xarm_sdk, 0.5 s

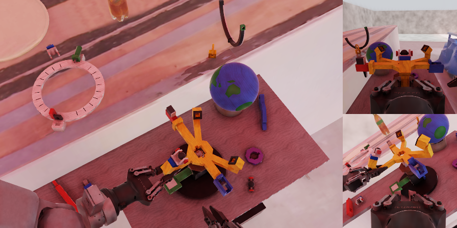R 302 -23 20, 69 53 -50, 31 -84 -45, 18. L 381 70 44, 67 -70 -26, -72 -70 1, 16. Camera 99 29 882, 45 8 -89, 18 -98 0
right.set_servo_cartesian([302.2, -22.6, 19.5, -137.9, -47.5, -13.2])
right.set_gripper_position(154)
left.set_servo_cartesian([381.5, 70.2, 43.5, 177.9, -75.1, -43.9])
left.set_gripper_position(133)

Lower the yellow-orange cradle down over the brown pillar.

right.set_gripper_position(157)
left.set_servo_cartesian([382.4, 70.4, 37.3, 178.2, -75.1, -44.1])
left.set_gripper_position(0)
